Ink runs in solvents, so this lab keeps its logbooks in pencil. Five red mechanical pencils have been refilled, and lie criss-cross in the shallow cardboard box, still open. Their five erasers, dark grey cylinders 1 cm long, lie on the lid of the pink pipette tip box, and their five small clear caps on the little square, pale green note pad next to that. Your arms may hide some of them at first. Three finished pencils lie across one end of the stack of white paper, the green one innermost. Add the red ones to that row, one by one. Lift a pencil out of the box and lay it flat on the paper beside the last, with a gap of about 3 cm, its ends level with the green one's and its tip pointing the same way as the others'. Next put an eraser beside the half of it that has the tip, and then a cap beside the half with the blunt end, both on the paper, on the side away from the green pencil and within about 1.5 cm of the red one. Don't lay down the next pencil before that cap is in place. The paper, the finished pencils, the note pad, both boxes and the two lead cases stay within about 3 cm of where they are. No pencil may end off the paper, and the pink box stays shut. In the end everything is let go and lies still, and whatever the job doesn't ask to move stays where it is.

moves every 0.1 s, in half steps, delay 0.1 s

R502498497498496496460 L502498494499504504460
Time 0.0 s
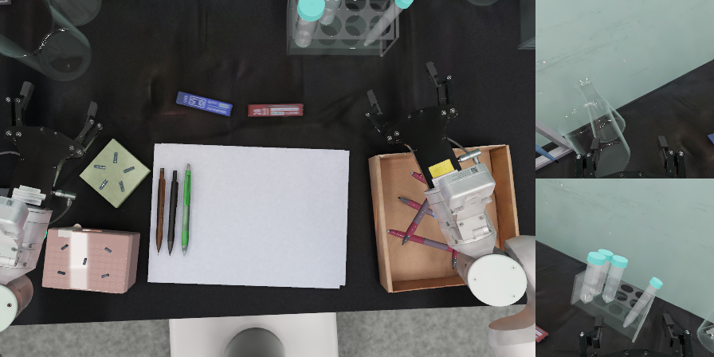C588 R545620285461507592587469539070e598595151 L433621279522509597592533476070e402597139

R506496492497492490460 L504494488496508509460
R515490484494482478462 L509490472490520523460
R520488477489474469481 L514484458487530530474
R532482471485466456491 L515480444483540542485
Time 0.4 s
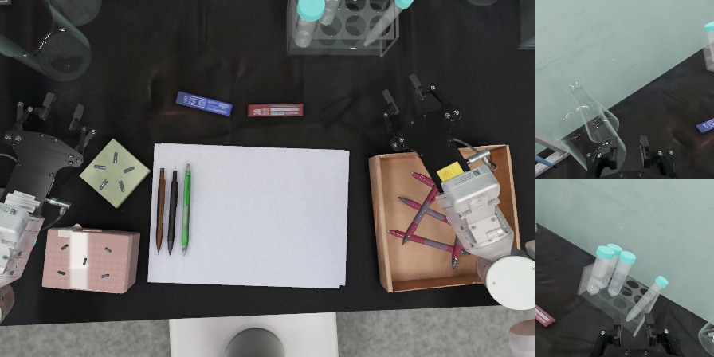C588 R546619281452518586577461551022e604589152 L436619274533518593582542462019e395591138

R537480465486460449500 L521480433480546550495
R545480464484456445500 L519476432480550555500
R545484464482456444500 L522476431480552555500
R544482468484456445500 L519478432479552554500
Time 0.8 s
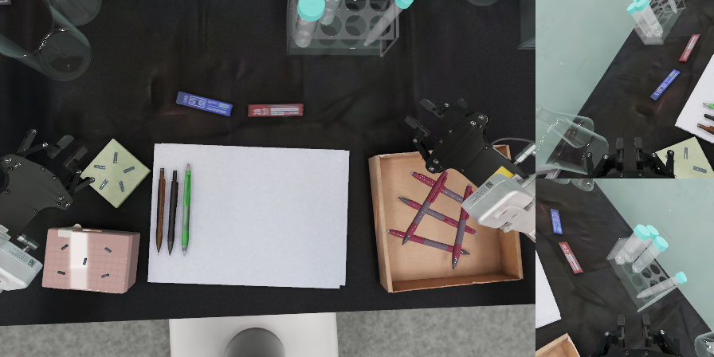C588 R552619272440550563539449577020e615575156 L441617259551548571543557430013e383577138

R541484469485456446500 L520480435479550554500
R543484470485456446500 L520480437482550554500
R540486470485456446500 L523480437483552552500
R538484473484456448500 L523482437480552553500
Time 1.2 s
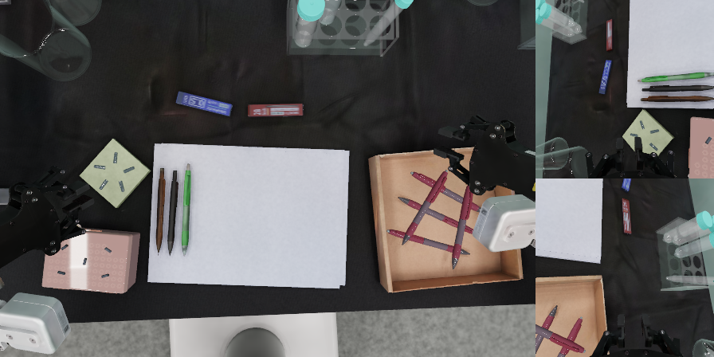C588 R561619263450579535490455589020e617565164 L444616243546578541491551414013e380566146

R533486473483456450500 L528482436480552553500
R528486473486456452500 L530480440483550550500
R525488474487458455500e495424554 L531482443483548545500e509394584
R523490477487464460500e500392550 L519484452486544542500
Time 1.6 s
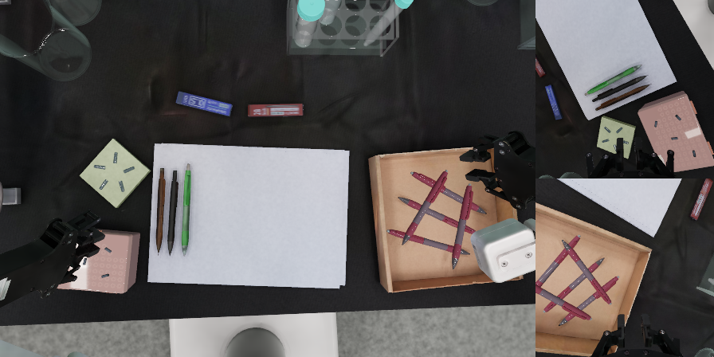C588 R566620255472596510451477584020e615557174 L450615229526595514448527419013e383556160

R539484482490466457500e496384545 L508484456487540543500e526352575
R536476492495474464500 L504484468491530536500e534376561
R524476498498480473500 L501484478494524528500
R510484497496486485500 L502490487497516518500
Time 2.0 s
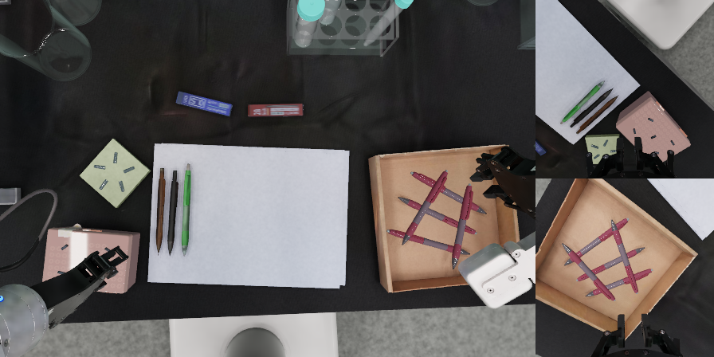C588 R572619251494600501434495575020e614543180 L452613222507600503428507431013e386537171

R506490499497490490500 L504494491497510510500
R502492501501496496500 L502498494499504504500e511474508
Le505482504
hold
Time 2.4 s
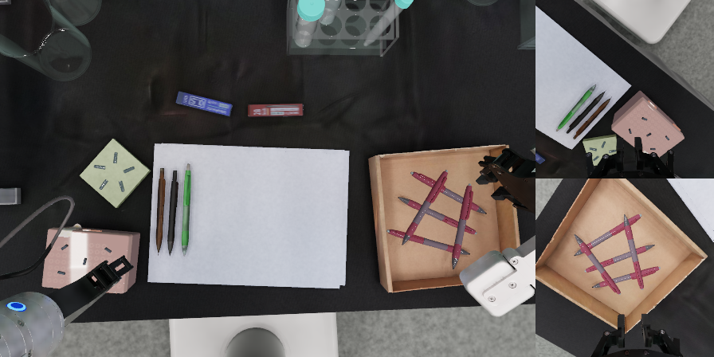C588 R573618250499600499429500571020e613538182 L452612220500600501424501435013e390530174

hold
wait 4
R494500495500496500500 L490496500499494502500
R488500489498494499500 L483492500499486502500
R471522473498488499500 L453506499500468500500
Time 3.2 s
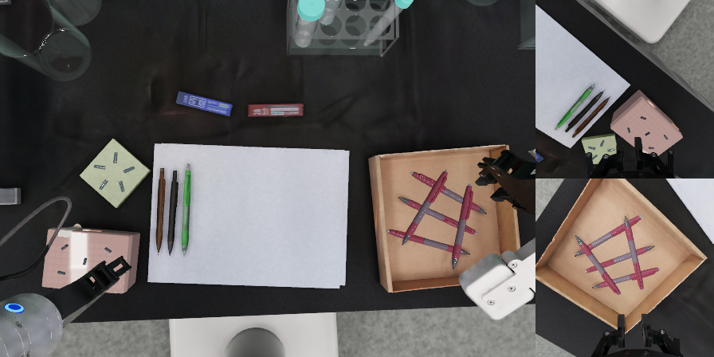C588 R573618250500600499429500570020e613538182 L451612220500600501426500433013e389529174

R456544462500482500500e498488503 L427524497500454500500e470484457
R449562451499478502500e495490506 L415542493498446499500e471486455
R454562455498478499500 L415544496499446502500
R462554464498482499500 L431542495499454502500
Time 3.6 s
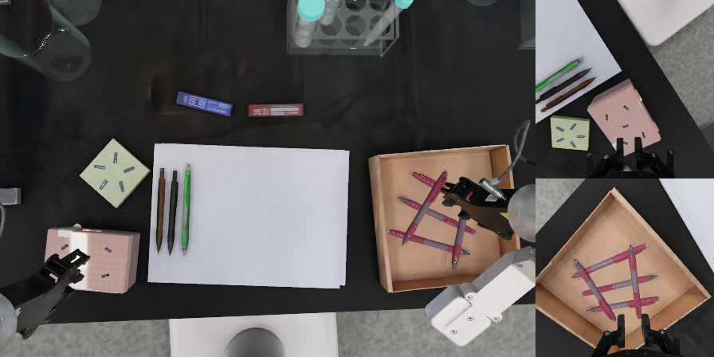C588 R565626243500600500421500561020e612537183 L438617220500600501451501413013e385527167

R469550469498484499500 L449540494500464500500
R482536481500490500500 L469532494500476500500
R488526486497494500500e489490512 L482524494498484499500e501490498
R495512494e491486508 L492512497498494499500e505486504
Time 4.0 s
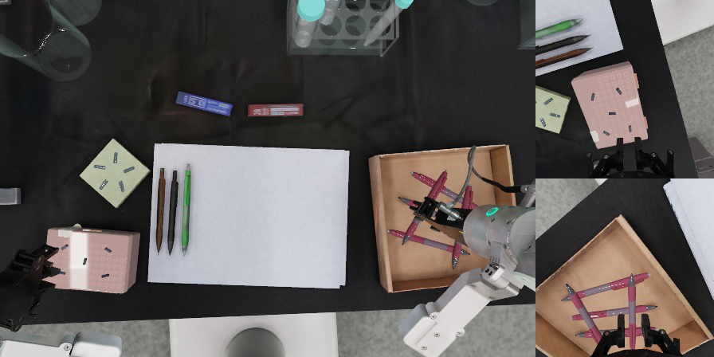C588 R560635238500600499416500554020e611539184 L430624219500600501472501404013e382530163

L493500502
R498498503
hold
hold
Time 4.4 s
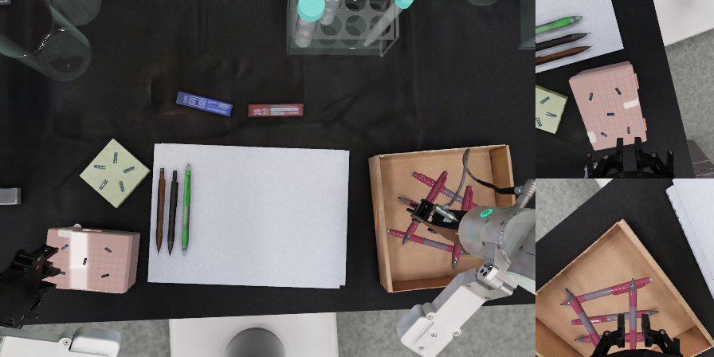C588 R560636237500600499415501553020e610537185 L429625219500600501473501404013e382528164

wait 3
R500506500 L498506499
R498512499 L498512499
R498514499 L500516497
R498516499 L501516496499498502500
R500516500 L501514496e507490508
R501516498e492490507 L501512496e507488508
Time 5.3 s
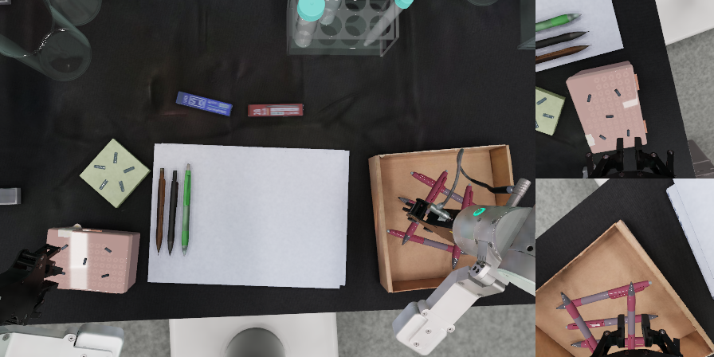C588 R559639238500600499415501553020e609538186 L430628218500600500474500403013e382528164

R501516498e492490507 L498510499
R502506501 L500506500
R500508503 L500510500
R500512503 L501514498
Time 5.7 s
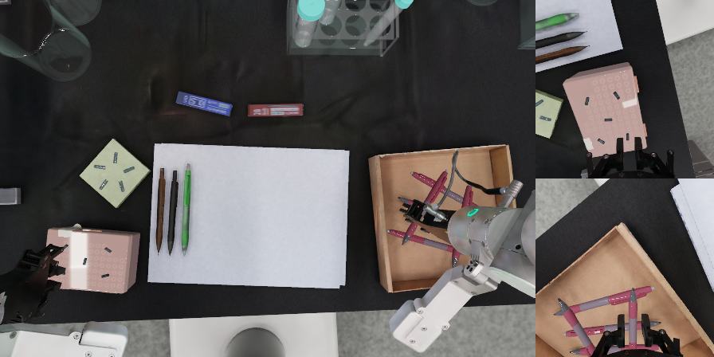C588 R559641237500600499415501553020e608537187 L429628219499600501474501403013e383527165

R500514500 L501516496
R501510498 L500514497
R501508498 L500514497
R500504500 L500514497
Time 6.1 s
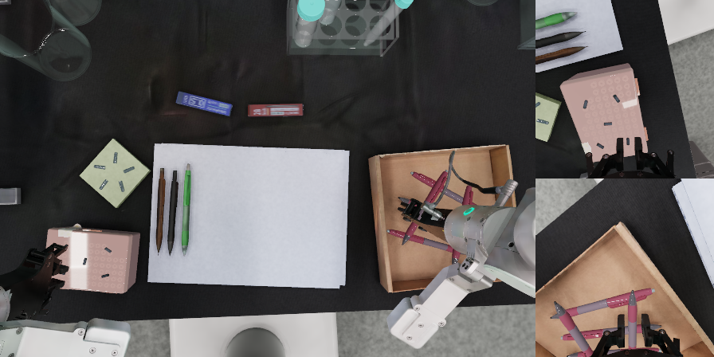C588 R559643237500600499415501553020e607538188 L429631219499600501474500403013e384528166

L500514497
Re498488503 L501512498
Re498488503 L501512498
L500514497
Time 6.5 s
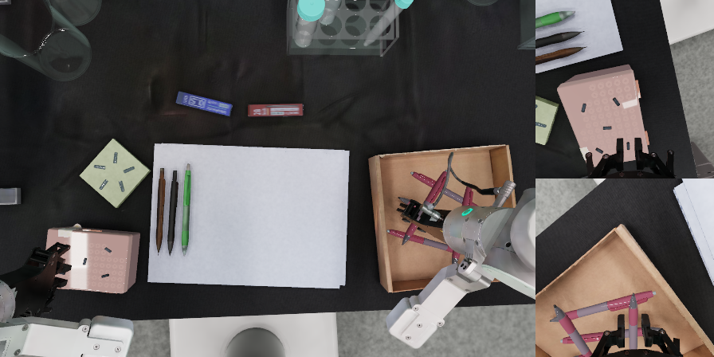C588 R559643237500600498415501553020e607537188 L429633219499600501474500403013e384529167

R500500500 L500500500
R500500500
hold
hold
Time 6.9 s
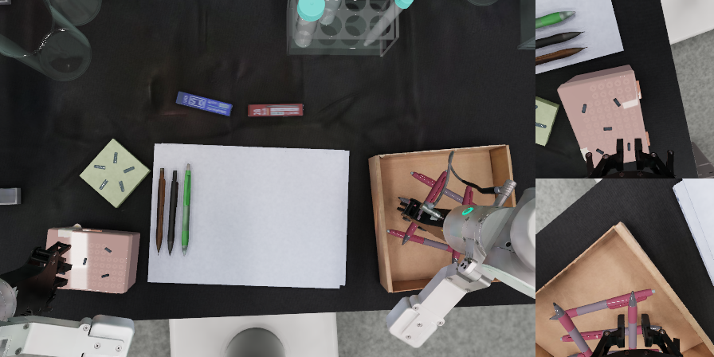C588 R559643237500600499415501553020e607537188 L429633219499600501474500403013e384529167

hold
L500502500
hold
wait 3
R500500500500500500480 L500504497500500500487
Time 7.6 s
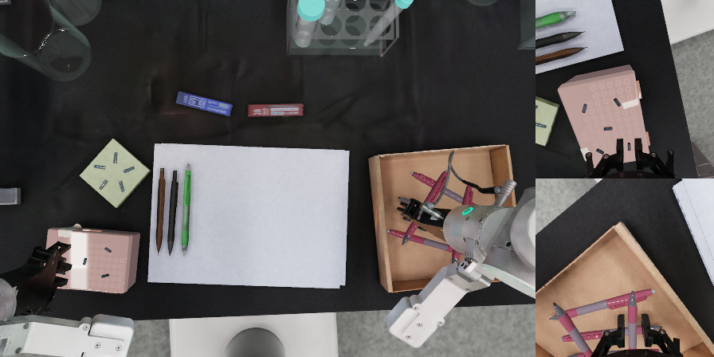C588 R559643237500600499415501553020e607537189 L429633219499600501474500403013e384529167

R500502500500500500480 L500506497500500500487
R500502500500500500490 L500504500500500500494
R500502500500500500492
R500496500500500500492 L500496500
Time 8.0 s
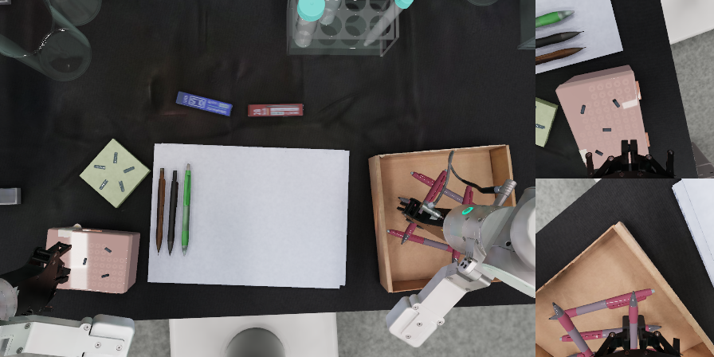C588 R559643238500600499415501553009e607537189 L429633219499600500474500403003e384529167

R501488498500500500492 L500492500
R501480498 L500480500
R502476501 L500472503
R500472503 L500466503
R500470503 L500464503
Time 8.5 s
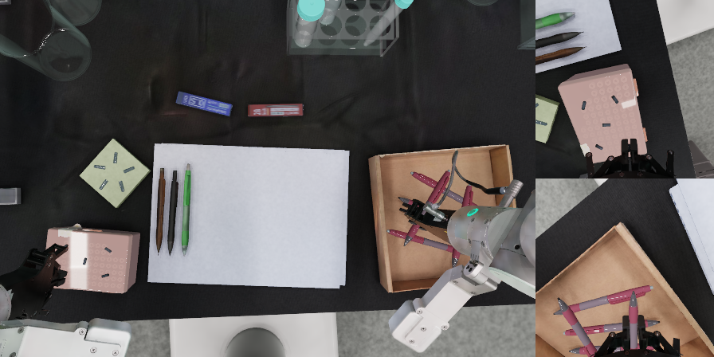C588 R559639237500600499415501553009e607535188 L429629218499600500474500404003e384528166

R474468501500494500492e490476507 L500472503
R448466499500488500492e474472521 L502480504
R406472499501480498492 L502490501
R378482498501476498492 L500494503
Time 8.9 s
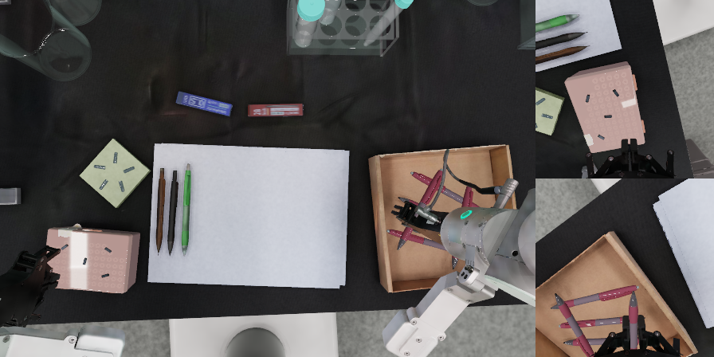C588 R552634237500600498413501549009e604532191 L429626218499600500474500404003e383526165

R358492492502474501492 L499496502
R356500491500474500492 L499496502
R354506490498472499492 L499496502
R353508492500472500492
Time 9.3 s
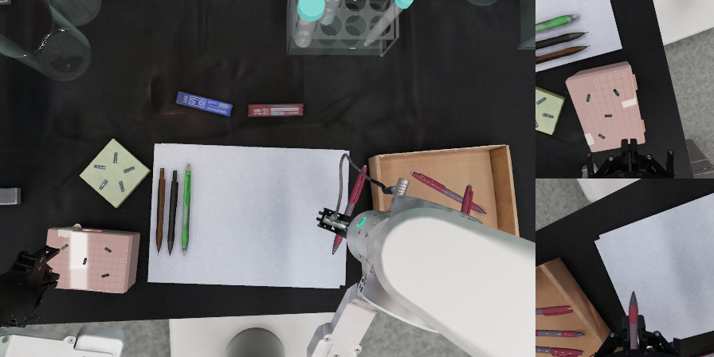C588 R525632236500600499406501533009e587532201 L429626218499600500474500403003e383526165

R357512490500474500492 Le503490500
R360514489500474500492e372508526 Le503490502
R374514487500476500492e381508515
R390512492501478498492
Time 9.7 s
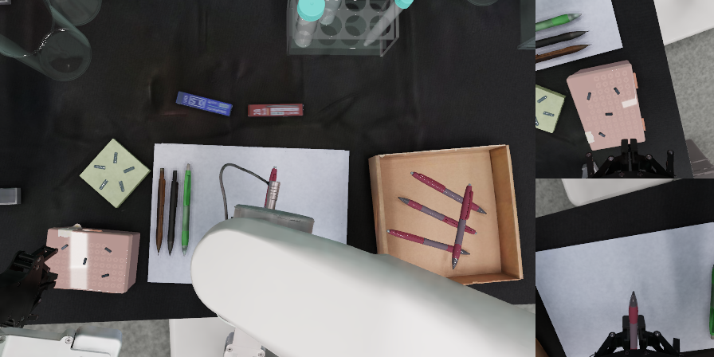C588 R494635235500600499401500514009e562535208 L429625219499600501474500403003e383525164

R414514495500484500492
R429516494500488500492
R456514495498492499492
R474512495
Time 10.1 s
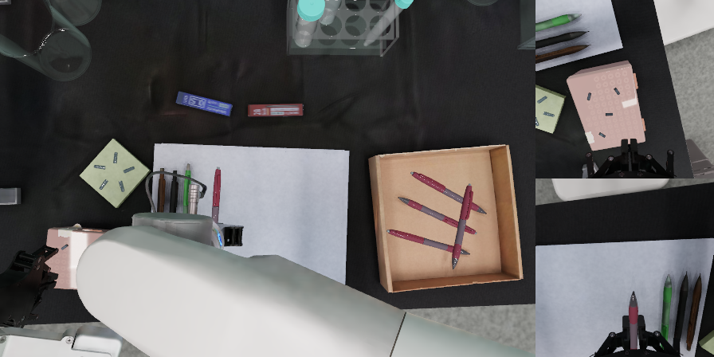C588 R481637234501600499400501506009e549538208 L429625219499600500474500403003e383525165

R488506499
R497502498
hold
hold
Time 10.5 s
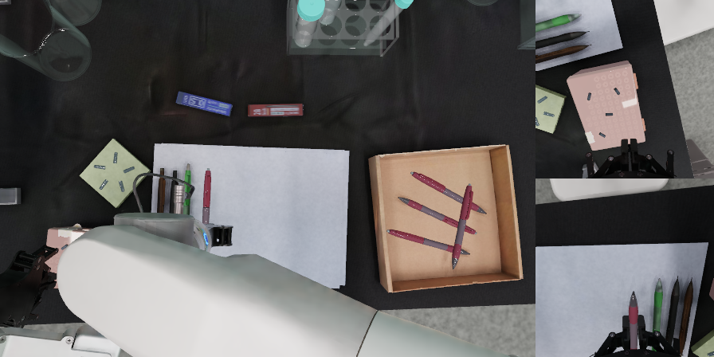C588 R479638234501600499400501505009e546539207 L429625219499600500474500403003e383525165

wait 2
R506508499
R510516500
R509524502
R507526500
R504524501
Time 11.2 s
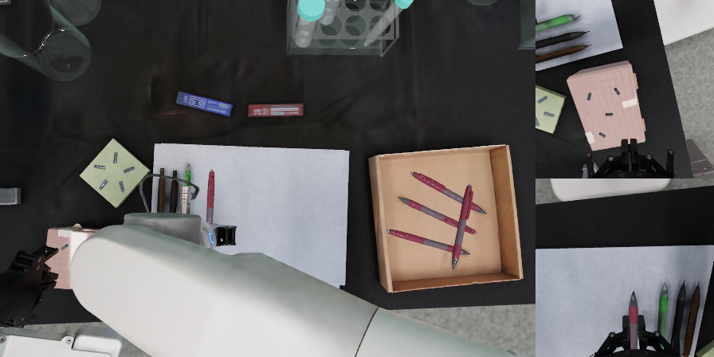C588 R480641234501600499400501505009e546540207 L429625219499600500474500403003e383525165

R502520501
R500514500
R498510499
R498504499
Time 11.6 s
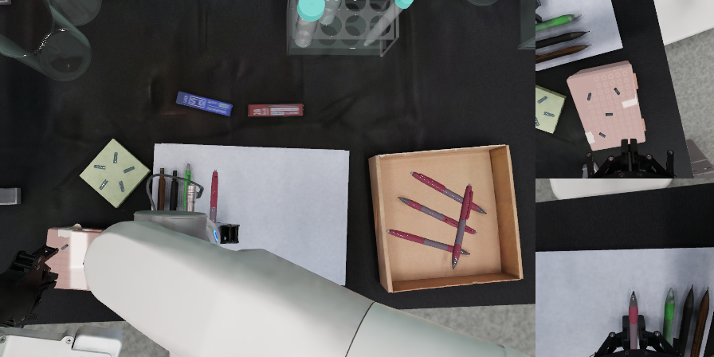C588 R481644234501600499400501505009e546542207 L429625219499600500474500403003e383525165

hold
hold
hold
R499500502502498501514 L503500500
R499500502502498501512
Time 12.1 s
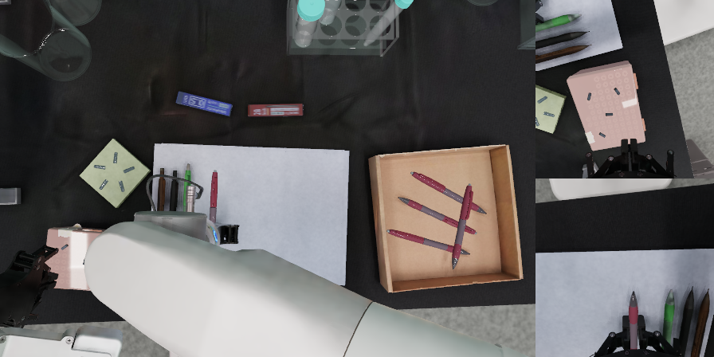C588 R481645234501600499400501504009e546543207 L429625219499600500474500403003e383525165

R502494501500500500509 L504498501
R503490502 L506498502
R502476501 L510496503
R500466503 L510496503500498500498
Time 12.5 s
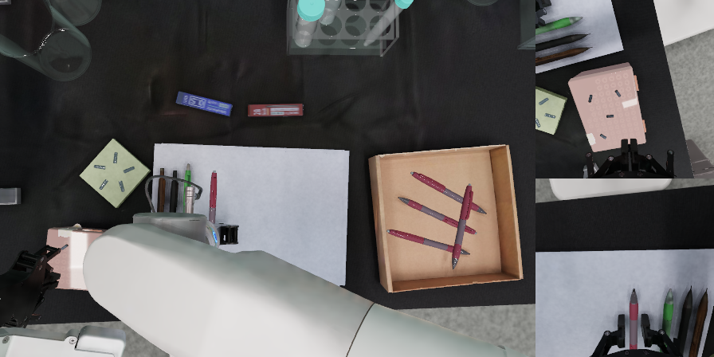C588 R481644234501600499400501504019e547541207 L430625219499600500474500403003e384525165

R528464503 L521498506500496500498
R559468502502504501500 L532500507
R602474502502508501500 L553506510500496500498
R626478500502508501500 L568510514500492500498
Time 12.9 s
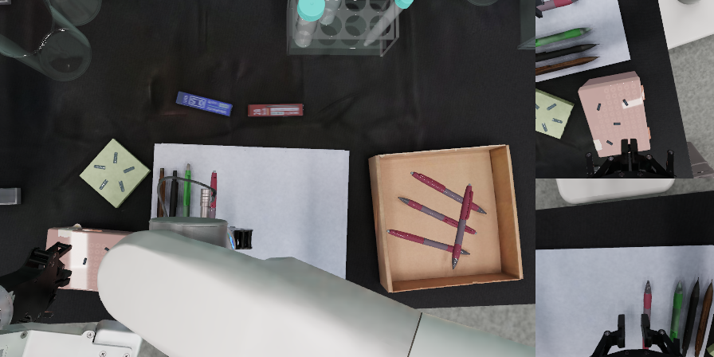C588 R488638233500600499400501505019e555537208 L435624220499600501477501403003e387525169

R643482500500510500500 L595520520500490500498
R646482500500510500500 L615528524500488500498
R647484498500510500500 L629536522498490499498
R646486496500510500500 L630538524498488499498
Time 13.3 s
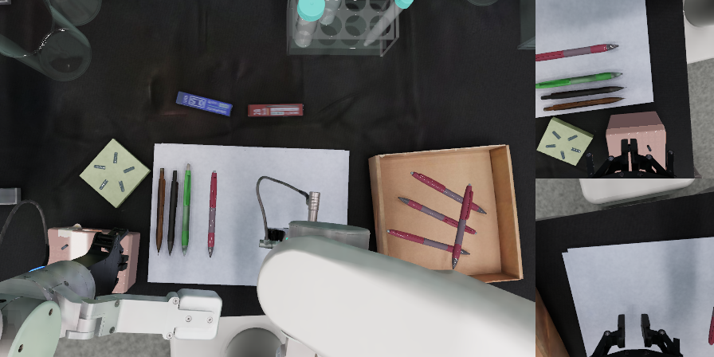C588 R519634232501600499401501512019e581530203 L458629225499600501486501401003e400529183

R645490497500510500500 L617538521498488499498
R645492497502510501500 L602536517498490499498
R642494495502510501500 L579532512500492500498
R640496494499510502500 L564530508500494500498
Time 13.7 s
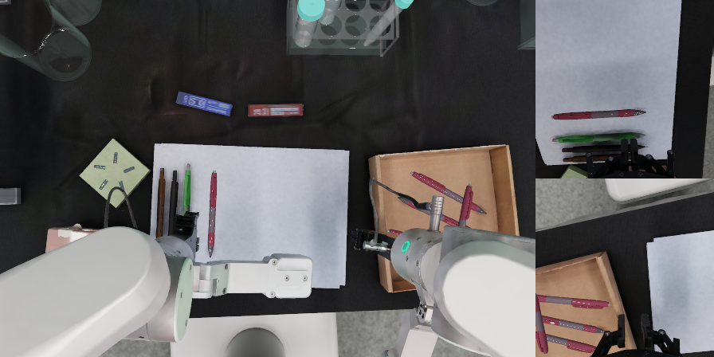C588 R548633231501600499401501517019e602528191 L478635230499600501494501400003e415537193

R624500496499510502500e580520425 L539524505
R610504498502510501500e566526430 L523518503
R584512496502508501500 L510510500
R566514495499506502500 L504504498
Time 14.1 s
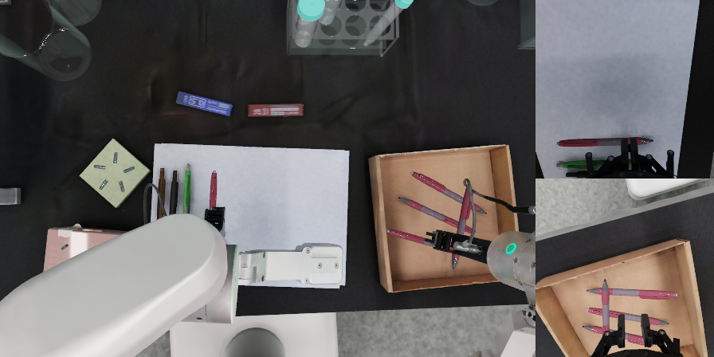C588 R570634231501600500402501521019e614530180 L484639231499600501495501400003e421540196

R541514496 Le506486502
R525514497 Le508484503
R508510496e506514492 L498500503
R504504498e505512494
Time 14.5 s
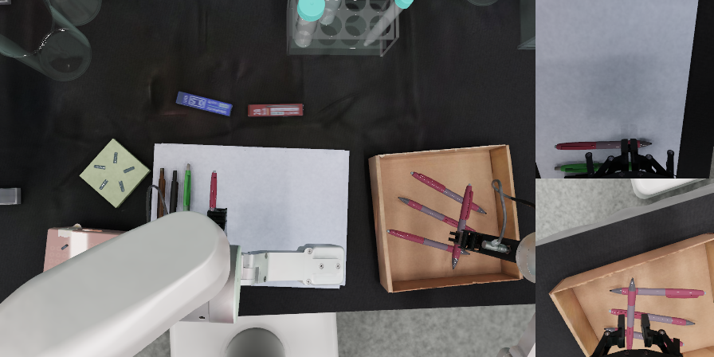C588 R575636231501600499403501523019e617531176 L484639230499600501496501400003e422539196

hold
hold
hold
hold
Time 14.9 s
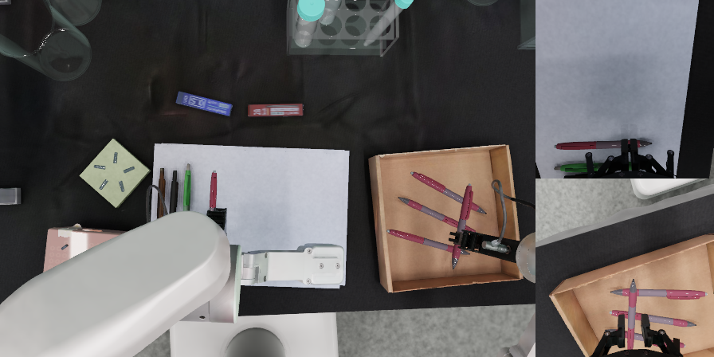C588 R575636230500600499403501523019e618532176 L484639230499600501496501400003e422539196

hold
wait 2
L501506498
L504514495500498500498
L503522492
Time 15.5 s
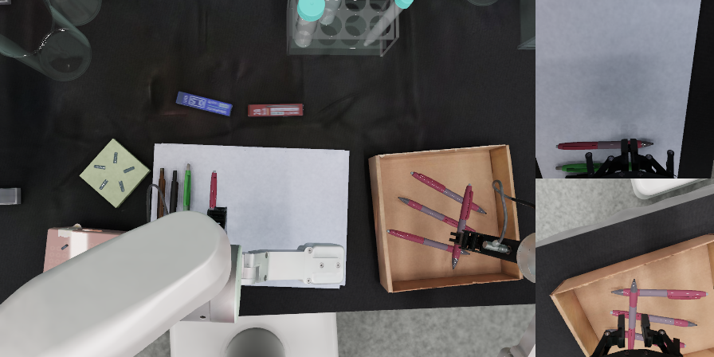C588 R575636230500600499403501523019e618532175 L484640231499600502496501400003e422540196

L502526491
L499524494
L498522496
L497516498e506496502
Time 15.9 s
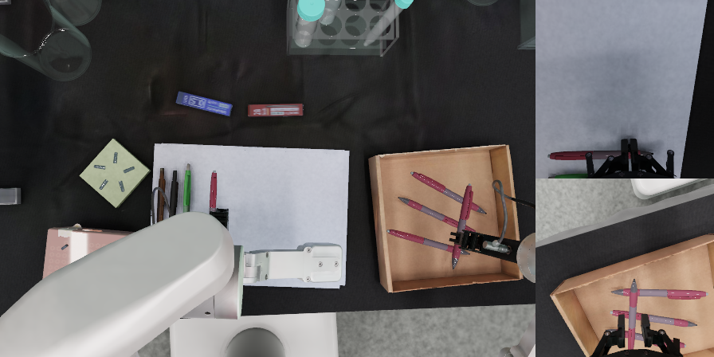C588 R575636230500600499403501523019e618532175 L484644230499600501497501400003e423542196

L498510496e508490503
L496502502
hold
hold
